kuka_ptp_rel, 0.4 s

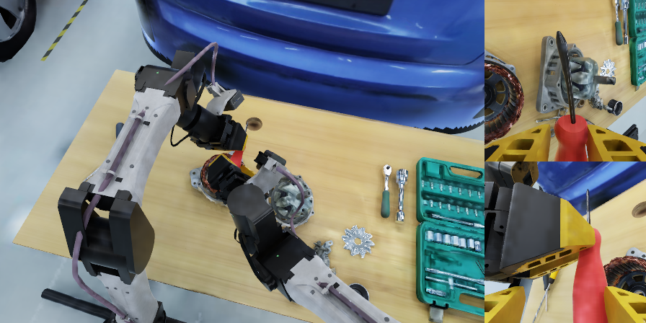R joints 55 95 61 16 23 56, 340 136 239, 83 49 -28, 14 -67 -73, 54. L joints 3 110 106 -77 39 6, 396 144 225, 16 -62 -77, -17 -78 60, 24. Camera 47 37 824, 46 12 -88, 26 -97 0

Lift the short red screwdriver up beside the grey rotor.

R: PTP_REL {A1 -0.03, A2 2.67, A3 -0.38, A4 5.79, A5 1.27, A6 1.15}
R: GRIP(54.8)
L: PTP_REL {A1 -0.02, A2 0.10, A3 0.12, A4 0.04, A5 -0.01, A6 -0.03}
L: GRIP(0.0)
